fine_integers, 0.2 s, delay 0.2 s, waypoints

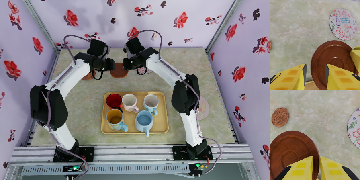R 459 31 155, 42 41 -81, 41 -88 -24, 11. L 442 133 175, 53 -26 -80, -11 -96 24, 29. Camera -114 1 854, 51 -2 -86, -1 -100 1
45930,3132,15505,-26565,-4810,-7236,1067,44245,13269,17484,27543,-559,8236,2929

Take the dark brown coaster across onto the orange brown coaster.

45976,3086,15502,-26509,-4825,-7219,0,44254,13179,15848,27626,-505,8264,2933
